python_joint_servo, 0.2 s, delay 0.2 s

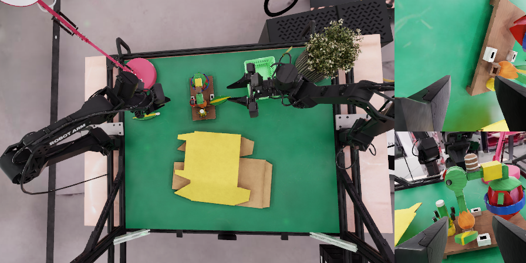R joints -32 108 39 56 -34 5, 161 -30 127, -4 98 -19, 98 -1 -21, 40. L joints 45 68 28 -16 22 -69, 147 217 89, 11 -64 -76, 26 -72 64, 39. Camera 0 1 854, 4 12 -99, -2 -99 -12
right.servo_j([-0.565, 1.880, 0.677, 0.970, -0.589, 0.086])
right.gripper.move(0.040)
left.servo_j([0.793, 1.193, 0.495, -0.281, 0.375, -1.199])
left.gripper.move(0.039)

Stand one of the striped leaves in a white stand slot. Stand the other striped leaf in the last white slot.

right.servo_j([-0.556, 1.971, 0.563, 1.144, -0.563, -0.123])
right.gripper.move(0.041)
left.servo_j([0.809, 1.174, 0.515, -0.393, 0.342, -1.355])
left.gripper.move(0.040)
